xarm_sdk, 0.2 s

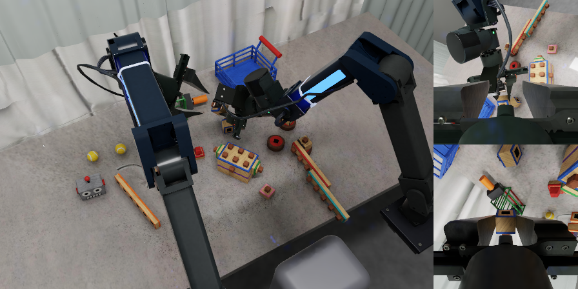R 492 -53 141, 72 32 -61, -62 68 -38, 31. L 417 55 302, -20 -75 -63, -47 64 -61, 46. Camera -169 354 1037, 51 -29 -81, -51 -86 -1
right.set_servo_cartesian([491.6, -53.4, 140.8, -148.2, 43.9, -114.2])
right.set_gripper_position(313)
left.set_servo_cartesian([417.3, 55.0, 301.8, -136.0, -28.8, -168.6])
left.set_gripper_position(462)

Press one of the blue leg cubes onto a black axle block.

right.set_servo_cartesian([480.5, -33.1, 170.4, -134.1, 50.0, -100.3])
right.set_gripper_position(3)
left.set_servo_cartesian([424.7, 49.1, 292.8, -137.4, -29.0, -168.0])
left.set_gripper_position(472)
